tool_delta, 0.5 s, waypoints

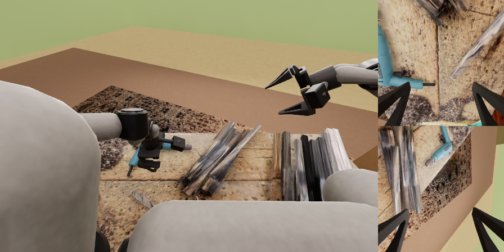R 267 249 367, -66 70 28, -55 -70 45, 90. L -122 455 287, -1 100 0, -1 0 -100, 89. Base. Camera 665, 0 70 71, 100 0 0

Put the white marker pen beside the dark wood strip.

R434494520488509557499 L500500500500500500501 B500500500
